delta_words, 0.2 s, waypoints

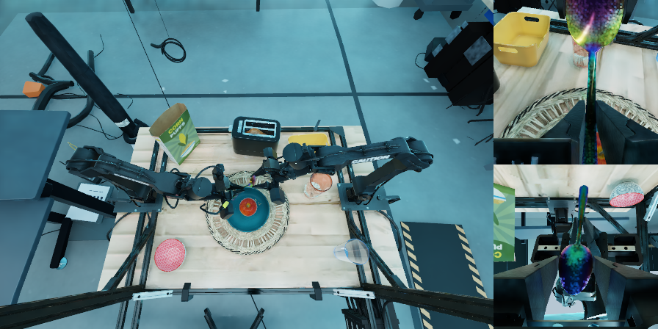R 23 661 247, -86 50 -10, 9 -3 -100, 35. L -26 714 234, 87 44 20, 24 -5 -97, 7. Camera 933, -1 91 42, 100 1 0

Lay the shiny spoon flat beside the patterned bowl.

R tipaway 0 open 13 L right 0 tipaway 0 close 7
